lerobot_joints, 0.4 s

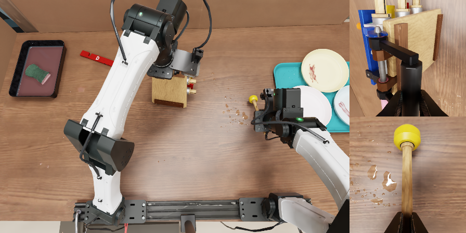R joints 0 78 39 -26 0 0, 298 -249 80, 42 0 -91, 1 -100 0, 9. L joints -25 122 134 -89 -4 76, 404 72 240, 22 -4 -97, -95 19 -23, 16. Camera 63 38 795, 33 2 -95, -2 -100 -3
{"right_j1.pos": 0.5, "right_j2.pos": 77.9, "right_j3.pos": 39.2, "right_j4.pos": -26.4, "right_j5.pos": -0.5, "right_j6.pos": 0.0, "right_grip.pos": 10, "left_j1.pos": -25.1, "left_j2.pos": 122.0, "left_j3.pos": 133.5, "left_j4.pos": -88.7, "left_j5.pos": -3.7, "left_j6.pos": 76.2, "left_grip.pos": 17}

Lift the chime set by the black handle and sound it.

{"right_j1.pos": 0.5, "right_j2.pos": 77.9, "right_j3.pos": 39.2, "right_j4.pos": -26.4, "right_j5.pos": -0.5, "right_j6.pos": 0.0, "right_grip.pos": 0, "left_j1.pos": -25.0, "left_j2.pos": 119.7, "left_j3.pos": 126.8, "left_j4.pos": -83.9, "left_j5.pos": -3.6, "left_j6.pos": 76.2, "left_grip.pos": 0}
